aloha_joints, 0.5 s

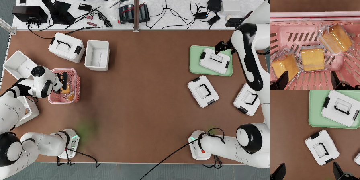R joints -6 0 7 -89 -1 85 2, 528 -516 477, -7 -1 -100, 0 -100 1, 89. L joints -11 -12 14 -155 15 142 78, 399 567 150, -1 9 -100, -100 -5 1, 82. Camera 142 -3 1302, 19 0 -98, 1 -100 0
[-0.199, -0.210, 0.243, -2.700, 0.256, 2.482, 1.370, 0.92, -0.099, -0.008, 0.118, -1.549, -0.009, 1.476, 0.036, 1.00]

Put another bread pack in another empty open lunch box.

[-0.179, 0.047, 0.251, -2.726, 0.246, 2.768, 1.270, 0.92, -0.099, -0.008, 0.118, -1.549, -0.009, 1.476, 0.036, 1.00]
